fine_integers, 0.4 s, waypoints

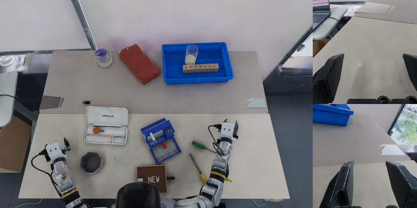R 365 -416 73, 88 -44 -19, -38 -87 31, 37. L 328 397 57, 86 39 -34, 37 -92 -14, 72. Camera 36 -45 1039, 42 -3 -91, -7 -100 0
36509,-41550,7334,20972,-1571,16074,3706,32774,39665,5681,-23071,-3238,-15738,7234

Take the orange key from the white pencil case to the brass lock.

33784,-32834,13241,23931,2239,16688,2388,36359,28798,6013,-28097,-265,-11305,7116
